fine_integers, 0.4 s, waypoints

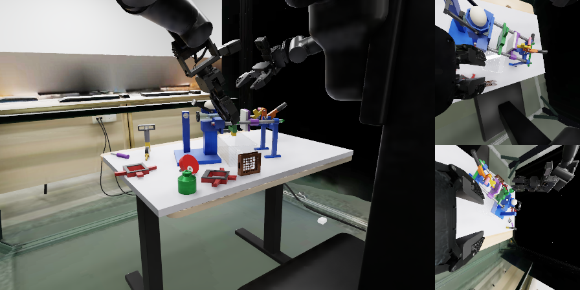R 519 -88 228, -3 85 -52, 100 5 1, 76. L 266 171 161, -8 -50 -86, -98 21 -3, 33. Camera -407 690 313, 79 -55 -26, -57 -82 0
51927,-8760,22818,-15562,-16361,-8814,7579,26563,17144,16091,16969,-21078,4867,3328

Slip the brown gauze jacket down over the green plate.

51945,-8773,22813,-15549,-16367,-8795,7597,21012,21405,9560,16361,-18540,6777,3396
